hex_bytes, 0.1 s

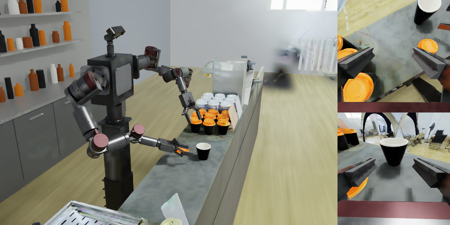R 129 829 1612, 92 34 19, 21 0 -98, 81. L 175 750 1872, 35 86 -38, -76 3 -65, 82. Camera 884, 0 34 94, 100 0 0

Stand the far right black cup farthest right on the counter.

8008008008008008000007BD6AD7DB83985A794001
